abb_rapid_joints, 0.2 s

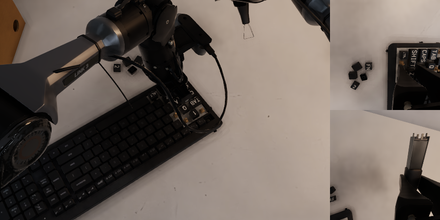R joints 19 131 -119 3 45 -2, 572 -104 108, 55 18 -82, 33 -94 1, 24. L joints -37 127 -105 -3 64 23, 392 25 38, 4 -12 -99, -80 -59 4, 26. Camera 21 -1 674, 45 4 -89, 6 -100 -2
T_ROB_R: MoveAbsJ [19.3,130.6,-119.0,2.8,44.5,-2.1], vmax, fine, tool0;
T_ROB_R: g_MoveTo 23.6;
T_ROB_L: MoveAbsJ [-36.6,127.2,-105.1,-3.3,64.4,22.7], vmax, fine, tool0;
T_ROB_L: g_MoveTo 26.2;

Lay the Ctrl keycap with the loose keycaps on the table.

T_ROB_R: MoveAbsJ [18.9,130.1,-118.1,3.7,44.5,-2.8], vmax, fine, tool0;
T_ROB_R: g_MoveTo 0.0;
T_ROB_L: MoveAbsJ [-36.2,126.0,-106.3,-3.3,62.8,23.2], vmax, fine, tool0;
T_ROB_L: g_MoveTo 27.0;
